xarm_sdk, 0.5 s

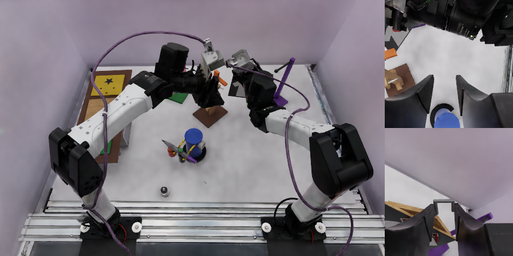R 499 -191 258, 100 2 3, 0 -76 65, 29. L 333 -60 286, 20 -90 -38, -95 -28 15, 34. Camera -133 7 827, 54 2 -84, 1 -100 -3
right.set_servo_cartesian([498.7, -191.1, 257.9, 87.1, -49.3, 93.6])
right.set_gripper_position(279)
left.set_servo_cartesian([332.6, -60.2, 285.5, 158.9, -65.9, -54.3])
left.set_gripper_position(330)

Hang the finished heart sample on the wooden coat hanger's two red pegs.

right.set_servo_cartesian([551.2, -239.4, 243.2, 73.3, -44.7, 82.1])
right.set_gripper_position(0)
left.set_servo_cartesian([333.4, -60.1, 282.7, 158.7, -65.7, -54.3])
left.set_gripper_position(331)
